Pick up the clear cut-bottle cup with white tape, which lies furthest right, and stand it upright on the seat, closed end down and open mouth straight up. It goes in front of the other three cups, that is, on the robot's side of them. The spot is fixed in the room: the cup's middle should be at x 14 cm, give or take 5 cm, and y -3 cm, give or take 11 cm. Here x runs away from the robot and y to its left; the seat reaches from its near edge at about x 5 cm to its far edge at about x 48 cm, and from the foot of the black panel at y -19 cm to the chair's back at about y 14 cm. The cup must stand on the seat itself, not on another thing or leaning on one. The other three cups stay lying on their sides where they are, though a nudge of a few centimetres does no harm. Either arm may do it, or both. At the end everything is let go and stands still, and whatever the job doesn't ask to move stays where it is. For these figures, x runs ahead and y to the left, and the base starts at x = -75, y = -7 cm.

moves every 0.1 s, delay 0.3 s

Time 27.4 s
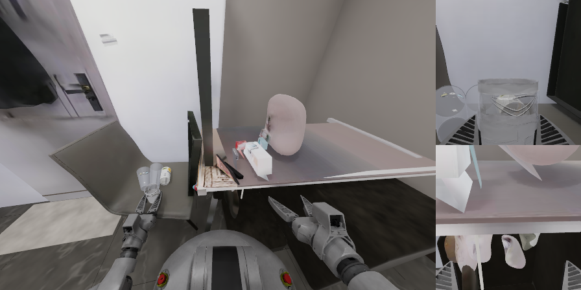C533 R571615332498539592600500503119e554561172 L413646361495497600600500505064e395581256 E500533

L500507500
L500509501
L499509501500500499500e506509490
L499507502e505508488
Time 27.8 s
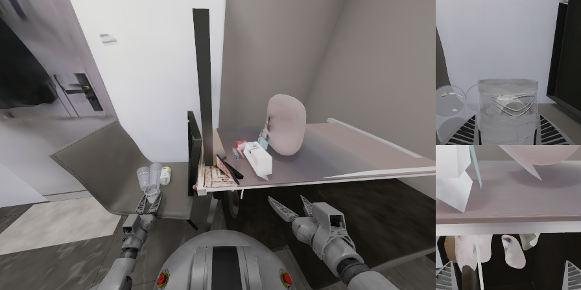C533 R571615332498539592600500503119e554561172 L414647361495497600600500505064e395582256 E500533

L500514495
L500511497
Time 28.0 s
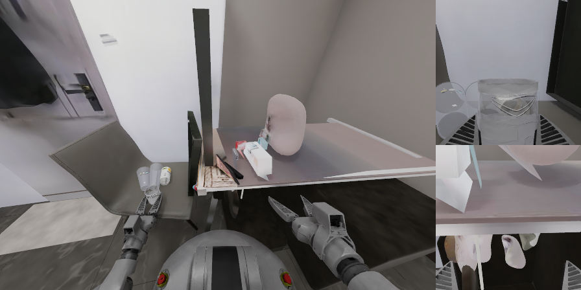C533 R571615332498539592600500503119e554561172 L413648361496496600600500504064e396584255 E500533

L499506499
L499502500
